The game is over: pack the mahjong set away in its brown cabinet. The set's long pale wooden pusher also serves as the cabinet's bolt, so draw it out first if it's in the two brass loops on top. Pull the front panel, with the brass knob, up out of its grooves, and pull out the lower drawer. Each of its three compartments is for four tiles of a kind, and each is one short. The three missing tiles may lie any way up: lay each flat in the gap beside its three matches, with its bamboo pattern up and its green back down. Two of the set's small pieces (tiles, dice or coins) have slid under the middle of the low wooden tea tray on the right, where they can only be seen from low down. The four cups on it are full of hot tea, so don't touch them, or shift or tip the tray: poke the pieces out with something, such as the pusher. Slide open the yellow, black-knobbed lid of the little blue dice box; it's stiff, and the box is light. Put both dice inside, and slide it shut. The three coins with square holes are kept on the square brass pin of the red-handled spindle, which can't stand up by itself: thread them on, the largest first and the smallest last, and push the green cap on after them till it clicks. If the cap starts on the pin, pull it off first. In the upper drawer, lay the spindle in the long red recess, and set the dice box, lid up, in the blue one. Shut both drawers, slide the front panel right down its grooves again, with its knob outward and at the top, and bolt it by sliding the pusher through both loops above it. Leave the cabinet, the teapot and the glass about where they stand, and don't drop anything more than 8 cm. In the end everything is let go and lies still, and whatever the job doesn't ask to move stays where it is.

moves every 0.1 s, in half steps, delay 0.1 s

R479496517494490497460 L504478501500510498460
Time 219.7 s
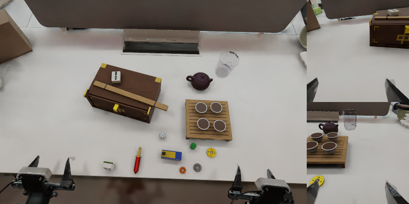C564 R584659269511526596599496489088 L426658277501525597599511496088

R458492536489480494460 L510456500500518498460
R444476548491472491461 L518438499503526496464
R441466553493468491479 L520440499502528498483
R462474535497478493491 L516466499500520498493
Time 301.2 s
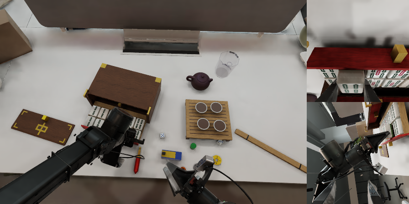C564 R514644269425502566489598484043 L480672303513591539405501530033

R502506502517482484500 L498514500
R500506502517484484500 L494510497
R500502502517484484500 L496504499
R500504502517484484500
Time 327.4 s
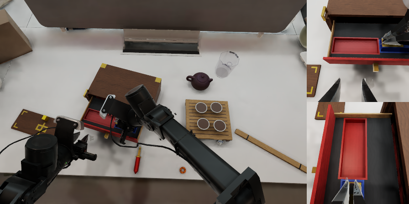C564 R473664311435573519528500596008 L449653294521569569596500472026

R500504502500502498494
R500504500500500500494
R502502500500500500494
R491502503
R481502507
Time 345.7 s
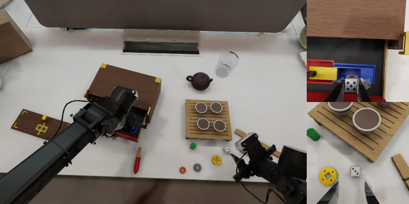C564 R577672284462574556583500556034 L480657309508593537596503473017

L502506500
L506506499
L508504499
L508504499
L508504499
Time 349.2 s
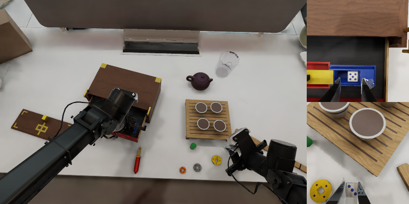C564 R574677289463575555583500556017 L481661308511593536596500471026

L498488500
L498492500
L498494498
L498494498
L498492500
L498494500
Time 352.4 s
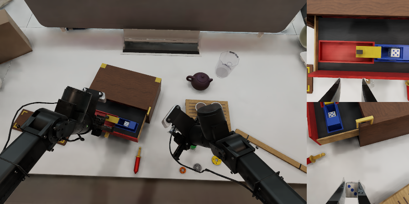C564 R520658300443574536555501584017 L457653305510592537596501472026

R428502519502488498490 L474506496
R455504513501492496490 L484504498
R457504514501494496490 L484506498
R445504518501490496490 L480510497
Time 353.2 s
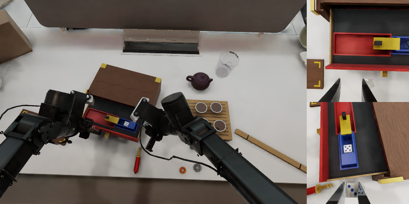C564 R497657306438574528542501591017 L448655303509592537596502472026

R433502514502488498490 L476514496
R450504506500490498490 L486510498
R462504508500492498490 L490510498
R464504509500492498490 L492510499
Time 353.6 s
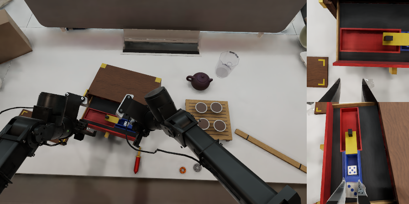C564 R486657308437574524536501593017 L444656303509592537596502472026

R466504509502492498490 L490510498
R471504504500492498490 L494510499
R477502504 L496508499
R483502503502496498490 L498508500
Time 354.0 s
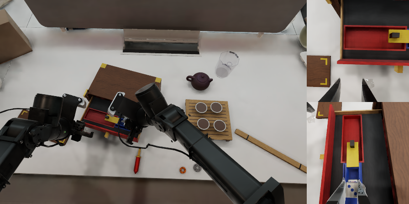C564 R480658310436574522533501595017 L442657302509592537596502472026

R484504501 L498506500
R483504503502496498490 L500506500
R485502506 L500506500
R487502506500496498490 L498508500
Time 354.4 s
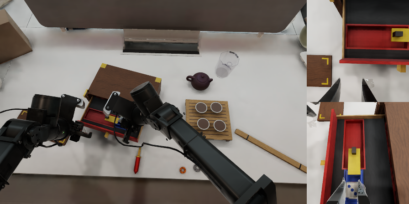C564 R477657310436574521531500595017 L440658302509592537596502472026

R491504503 L500506500
R496504499 L502506500
R498504500 L504504501
L504504501
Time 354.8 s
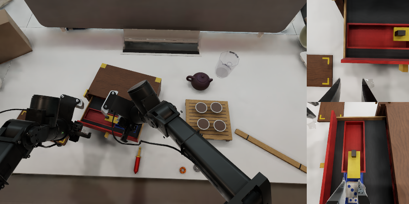C564 R476658311436574520530501595017 L440658302509592537596502471026

L504504501
L504504501
L504504499
L502504498
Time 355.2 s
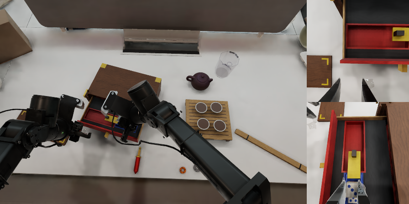C564 R476658311436574519529501596017 L440658302510592537596501471026

hold
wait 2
R498512500
R498524500502500502490
R500522498
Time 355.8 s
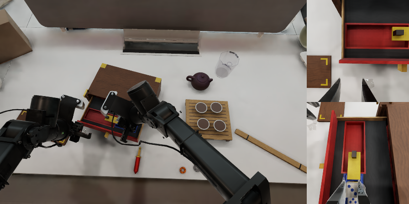C564 R475659311435574520529500596017 L440659302511592537596501470026

R500508500
R500502502
R500510500
R500514500
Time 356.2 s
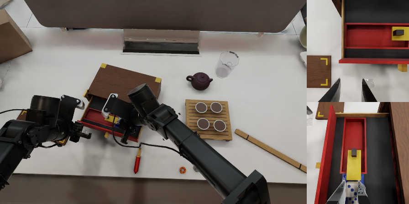C564 R475662310435573520529500596017 L440659302511592537596501470026

R500516500
R502514500
R502512498
R502510498
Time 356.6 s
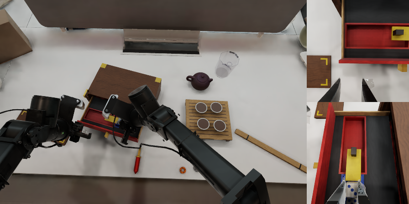C564 R475663311434573520529499596017 L440659302511592537596501470026

R502510498
R502510498498500498514
R502510498498500498509
R502510498498500498506
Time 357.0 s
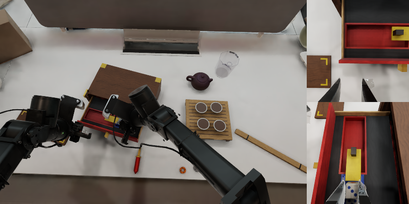C564 R475664311434573520529500596023 L440659302511592537596501470026

R502504498
hold
hold
R509476497 L509498506
R515454496 L519496509
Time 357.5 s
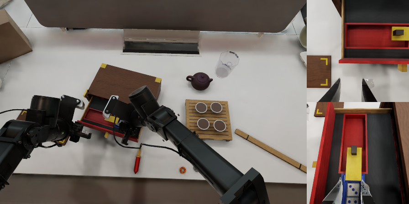C564 R475665310435574519528500596026 L440659302511592537596501470026

R540448488501500494500 L519494509
R559450483499500492500 L513494508
R570466479498502488500 L511496508
R573480475496500485500 L511496508
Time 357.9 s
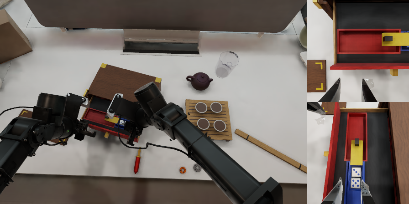C564 R483657308438576518528500596026 L445658304512592537595500469026

R573480475496500485500 L511496508
R569478474496500485500 L511496506
R571484475496500485520 L511496506
R575492473494500485519 L511496506
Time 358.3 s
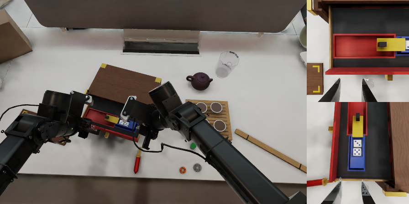C564 R496653303446582516529500596030 L447657305512592537595500469026

R575496473494498485511 L509496507
R573502473496498485500 L509496507
R573506473496498485500 L511496506
R571508475496500485500 L511496506
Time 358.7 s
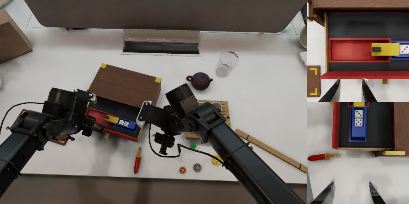C564 R510654298454588514528500596045 L450657306512592537595500469026

R573508473496500485500 L511496506
R573508473496500485500 L511496508
R571508473496498485500 L511496508
R573508473496498485500 L509496507
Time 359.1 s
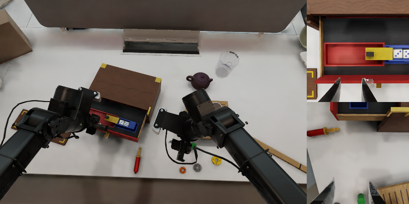C564 R523656294462592512528500596045 L453656308512592537595500469026

R573510471494498485500 L509496506
R571510473494500487500 L509496506
R571518473494500485500 L511496506
R571522473494498485500 L511496508
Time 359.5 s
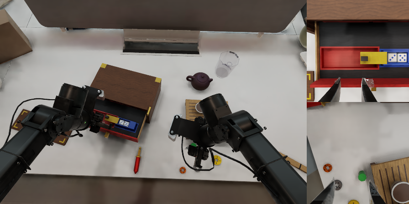C564 R537658289470595509528500596045 L456656309512592537595500469026

R567524472494498485500 L511496508
R565528474496498485500 L509496507
R563532475496498485500 L509496506
R558532481496498487500 L509496506
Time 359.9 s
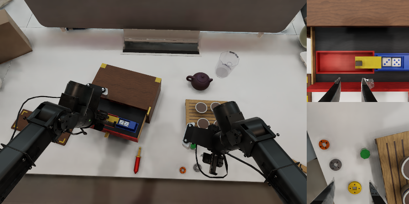C564 R550663284480598505528500596045 L459655310512592537595500469026

R538520488497500491500 L505498505
R530516489499500494500 L501498504
R528514490499498494500 L501498504
R530516489499500494500 L501498504
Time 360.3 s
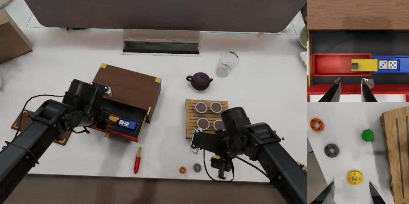C564 R557668282485599504527500596045 L461655311512592537595500469026

R526514492499500494500 L502498502
R521510493 L502498502
R517506495499500496500
R515506492 L500498502
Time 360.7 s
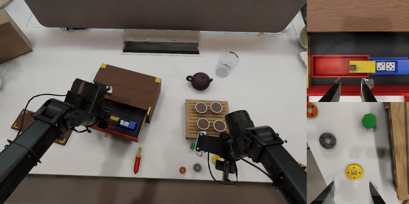C564 R562671281489599503527500596045 L462654311512592537595500469026

R513506492499500496500
R515508492 L500498502
R513506494
R509502495 L498500502
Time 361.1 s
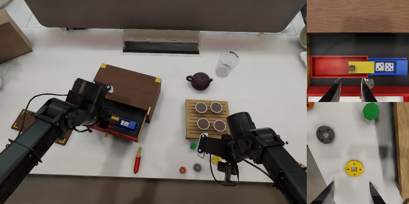C564 R564672280491600503527500596045 L463654311512592537595500469026

R505500497 L495498503
R503498496 L496498501
R503498496 L496498501
R503498496 L494500501
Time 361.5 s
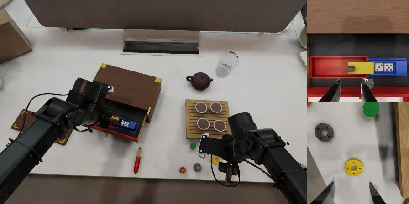C564 R564673280491600503527500596045 L463654312512592537595500470026

R503500496 L496500501
R501500496
hold
hold
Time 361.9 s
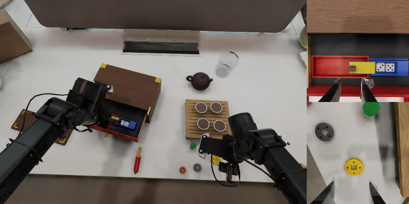C564 R565672280491600503527500596045 L463654312511592537595501470026

hold
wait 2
L503528509498500500500
L503556517
L506554515
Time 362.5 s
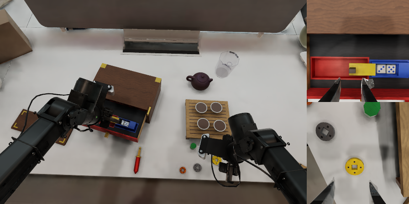C564 R565672279491600503527500596045 L463657312510593536595501470026

L504534513
L504514511
L503512507
L500508502
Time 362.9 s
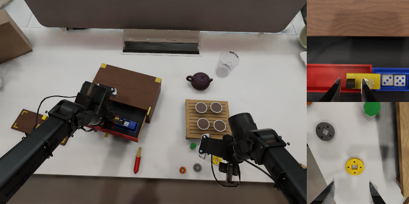C564 R565672279491600503527500596045 L463664314510593536596501470026

L500504500
L500502500500500500474
L500502500500500500474
L502502500500500500489
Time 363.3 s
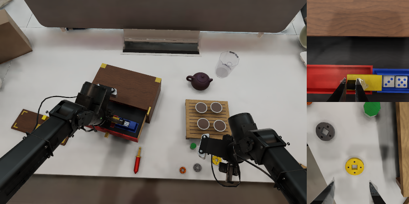C564 R565672279491600503527500596045 L463664314510593536596501471012

L502502500500500500490
L500502500500500500490
L511502496
L524502492
L532502491
L534502489
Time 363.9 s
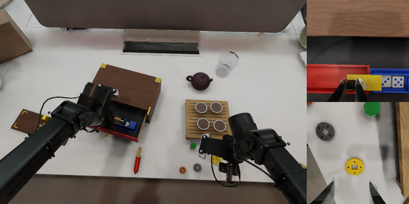C564 R565672279491600503527500596045 L465664314510593536596501471011

L532502489
L532502489
L532502489
L532502489
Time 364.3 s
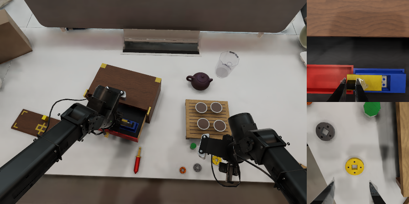C564 R565672279491600503527500596045 L472664312510593536596501471011

L526502492
L519502493
L515504492
L511504492
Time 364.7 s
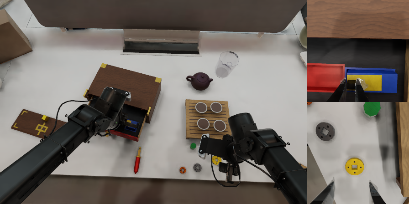C564 R565672279491600503527500596045 L475664312508592538596503472011

L505504495497504495490
L501504496497504495490
L503504496496504497514
L503502496498502500512
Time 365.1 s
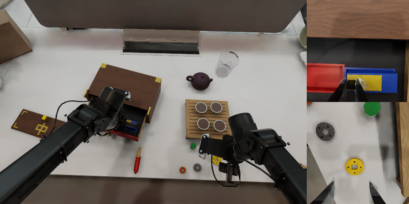C564 R565672279491600503527500596045 L474664312510592537596501472012

L503502494498502500508
L503500496
L501500496
hold
L499472492
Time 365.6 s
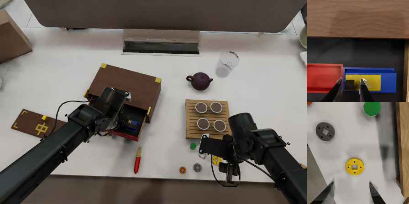C564 R565672279491600503527500596045 L475665311510593536596501471022

L498444489
L510452465502498498500
L522478441504496499500
L528498427504494499500
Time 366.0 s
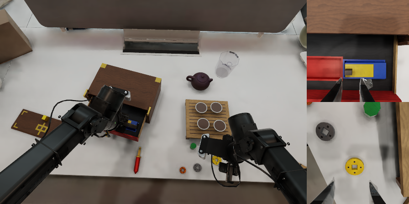C564 R565672279491600503527500596045 L476658307511593536596500471022

L517498456506492499500
L516492462509490497500
L518494450511488498500
L526496435511490498500
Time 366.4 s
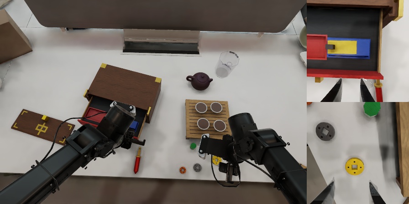C564 R565672279491600503527500596045 L481659295510592538596501473022

L519496458509490497500
L514508464509488497510
L517520456509488497510
L523524447509490497506
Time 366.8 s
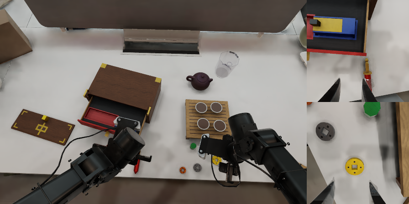C564 R565672279491600503527500596045 L485660284509590542597501477029

L515514466509490495500
L509516481509490497500
L508522487509490497500
L506524487507492497500
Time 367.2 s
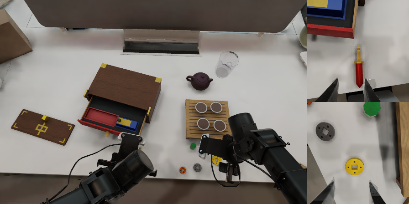C564 R565672279491600503527500596045 L488665276508589545598501480032

L506522491506494499500
L505516495506494499500
L505514497506494499500
L502512498504494499500
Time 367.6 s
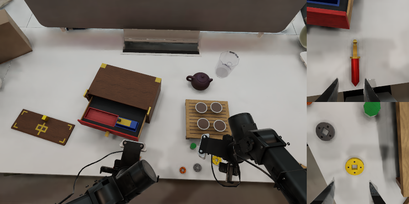C564 R565672279491600503527500596045 L489669273508588547598500482032

L500510498504496501500
L500510498504496501500
L501510496504496501500
L500508500504496501500
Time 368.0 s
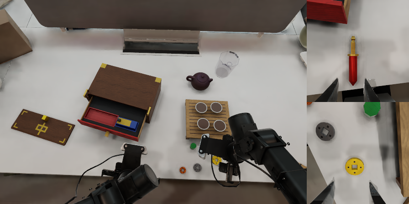C564 R565672279491600503527500596045 L490671272508587548599500483032

L499502504
L497500506
L497500506
L497500504
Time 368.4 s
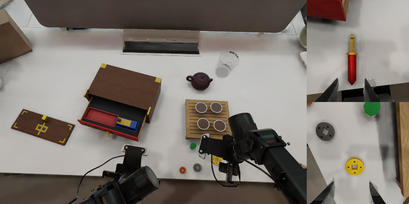C564 R565672279491600503527500596045 L490672271508587548599500484032

L497498504
L497500504
hold
hold
